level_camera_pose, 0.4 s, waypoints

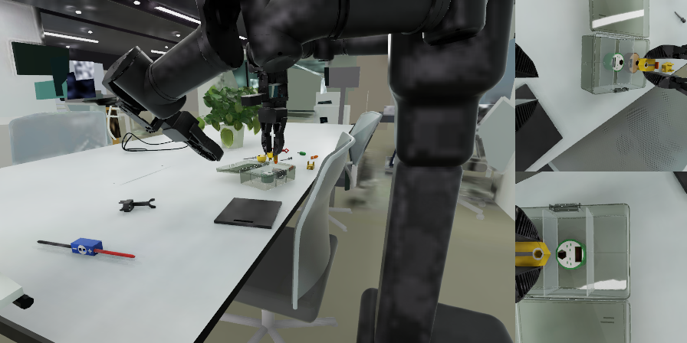R 48 196 927, 1 100 0, -73 1 68, 24. L -112 166 732, 62 68 38, 65 -18 -74, 22. Camera 297, 0 28 96, 100 1 0
R512549482501600500427501568024 L472541433562568538565482426022

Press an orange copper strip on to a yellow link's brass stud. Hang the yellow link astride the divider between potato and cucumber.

R512552482501600501427500568012
